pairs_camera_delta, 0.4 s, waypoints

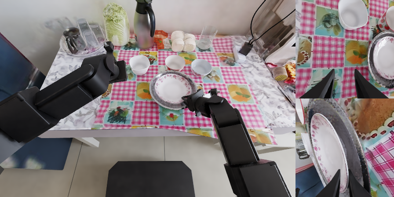R 172 3 614, -47 -19 86, 38 84 39, 13. L -106 -92 545, 22 1 98, 97 -13 -22, 34. Base. Camera 591, 1 -50 -87

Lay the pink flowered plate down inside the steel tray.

R: position x=+9 y=+7 z=-29 rotation rx=+0.6 ry=-0.2 rz=+0.0 grip=+8 | L: position x=+0 y=+0 z=+0 rotation rx=-0.4 ry=+0.3 rz=-0.5 grip=+1 | base forward=+0 left=+0 turn_left=+0.0
